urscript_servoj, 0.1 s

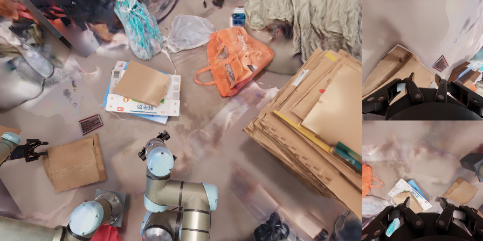R joints 90 -120 138 -127 -72 -44, 335 -6 409, 29 31 -91, -74 67 -1, 87. L joints 151 -46 96 -118 -121 182, 266 694 130, 30 -54 -78, 84 -25 49, 64. Camera 241 -193 1255, 23 8 -97, 10 -99 -6
servoj([1.5665, -2.0910, 2.4122, -2.2154, -1.2650, -0.7758]) # right
rq_move(1) # right
servoj([2.6411, -0.8050, 1.6833, -2.0530, -2.1176, 3.1780]) # left
rq_move(68) # left

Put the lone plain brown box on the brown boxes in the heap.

servoj([1.7415, -1.9021, 2.4451, -2.4172, -1.2751, -0.7775]) # right
servoj([2.6755, -0.8305, 1.7011, -2.0746, -2.0619, 3.0249]) # left
rq_move(50) # left
